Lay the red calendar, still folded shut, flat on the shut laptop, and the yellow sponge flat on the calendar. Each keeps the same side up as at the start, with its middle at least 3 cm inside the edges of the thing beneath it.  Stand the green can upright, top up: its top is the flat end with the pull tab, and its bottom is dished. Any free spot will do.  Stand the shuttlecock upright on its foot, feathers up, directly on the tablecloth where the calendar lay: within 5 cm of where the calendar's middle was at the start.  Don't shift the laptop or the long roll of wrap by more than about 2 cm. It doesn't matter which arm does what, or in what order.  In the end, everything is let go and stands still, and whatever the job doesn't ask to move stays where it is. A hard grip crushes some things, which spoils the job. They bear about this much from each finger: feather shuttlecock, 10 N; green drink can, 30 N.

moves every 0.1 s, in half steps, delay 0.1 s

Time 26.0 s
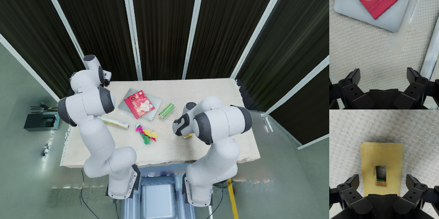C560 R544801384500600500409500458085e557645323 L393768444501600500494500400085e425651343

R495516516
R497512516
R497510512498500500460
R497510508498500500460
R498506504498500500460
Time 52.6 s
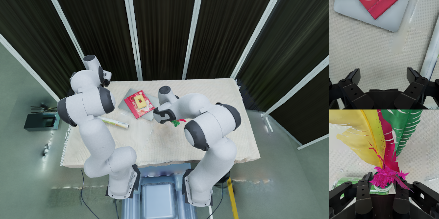C560 R513783401510599501436507423038e548645320 L393768444501600500494500400085e425651343

R581496524488496477500
R586498526488496477500
R592498526486494475500
R606498529482494471500
R584498526488496475500
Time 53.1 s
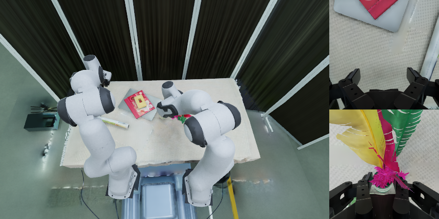C560 R527782404521597492439507421038e548647323 L393768444501600500494500400085e425651343

R588496528486496475500
R592496526484494473500
R606494529482494469500
R586496526488496475500
R590496528486496475500
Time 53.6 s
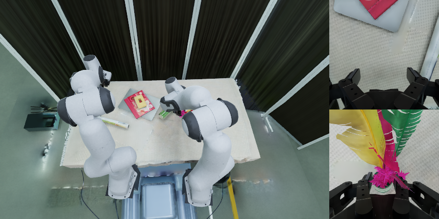C560 R540783407533593483441506419038e547649329 L393768444501600500494500400085e425651343

R596494527484494473500
R608492530480494469500
R588492526486496475500
R590496528486496473500
R596500529484494471500
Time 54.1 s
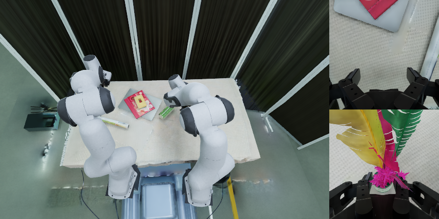C560 R554783411543587475443504418038e545653335 L393768444501600500494500400085e425651343

R604500529480494469500
R608514532478494468500
R610526534476494466500
R598530533478496466500
R586540530482496469500
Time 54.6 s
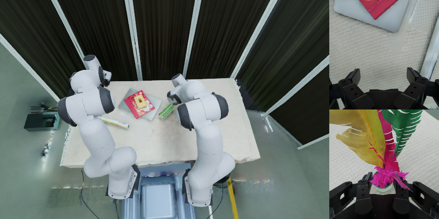C560 R569786414554577466446501416038e543660344 L393768444501600500494500400085e425651343

R570542527484496473500e486568563
R560538524488494475500e490562553
R551524522489496479500
R541518519493496481500
R533510516495498486500
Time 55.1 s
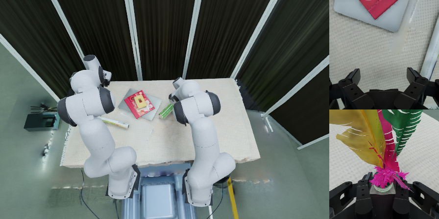C560 R577796416562568460447498415038e540670354 L393768444501600500494500400085e425651343

R527506514497496486500
R525504512497498488500
R525502510497498488500
R525498510497498488500
R525502510499498490500
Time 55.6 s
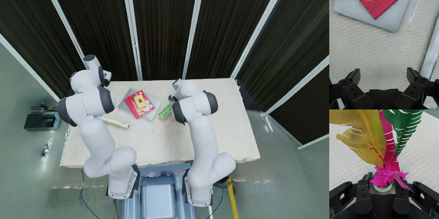C560 R578800417563566459447498415038e539675357 L393768444501600500494500400085e425651343

R525508510501498490500
R528508508501498490500
R528506508501498490500
R528506508501498492500
R530504508501498492500
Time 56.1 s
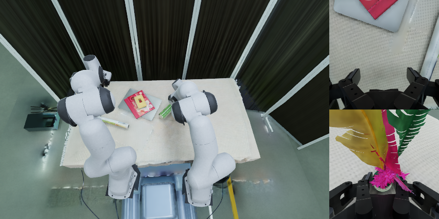C560 R578800417564565458447497415038e539676357 L393768444501600500494500400085e425651343

R530504508501498492500
R529504510501498492500
R529502510501498492500
R529502510501498492500
R514500505500498496500
R500498500500500500500
R500498500500500500528
R500498500500500500528
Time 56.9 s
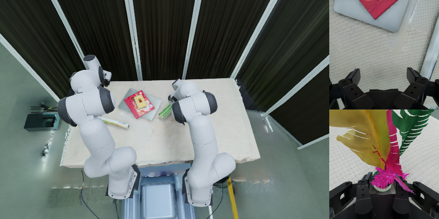C560 R578801417564565458447497415039e539676357 L393768444501600500494500400085e425651343

R502498500500500498525
R508494501502500498516
R512492503502502496507
R514492503
R514492503
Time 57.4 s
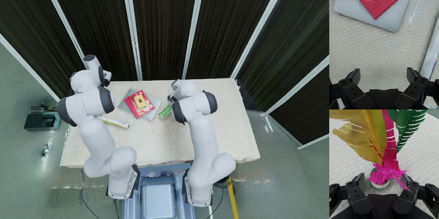C560 R577801417563565458448496415066e539676357 L393768444501600500494500400085e425651343

R510492503
R506492502
R504492502
R502494500
R502494500
